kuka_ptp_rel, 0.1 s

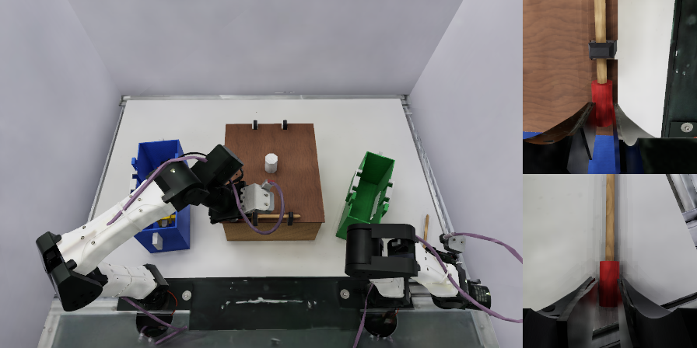R joints -101 57 17 -37 -53 -74, 86 -463 23, 76 -29 -59, -36 -93 0, 18. L joints -51 75 77 -66 15 38, 157 76 211, 7 -50 -86, -100 1 -9, 18. Camera -162 15 944, 51 -1 -86, -1 -100 0

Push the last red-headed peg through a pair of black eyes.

R: GRIP(0.0)
L: PTP_REL {A1 -0.37, A2 0.40, A3 0.29, A4 0.15, A5 -0.20, A6 -0.55}
L: GRIP(0.0)
